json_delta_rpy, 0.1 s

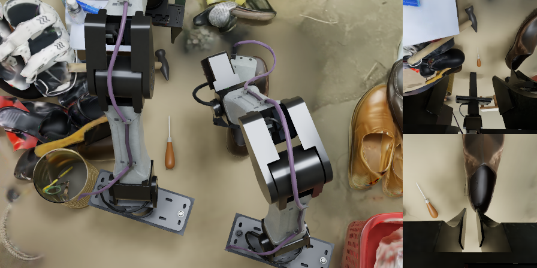R 247 24 132, 32 -1 -95, 12 -99 5, 19. L 343 242 250, -1 0 -100, 21 -98 0, 87. Camera -82 -9 1239, 24 8 -97, 31 -95 0

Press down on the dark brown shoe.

{"right": {"position": {"x": -4.5, "y": -1.0, "z": 0.9}, "rotation": {"roll": 0.0, "pitch": -0.4, "yaw": -0.1}, "grip": 0.35}}
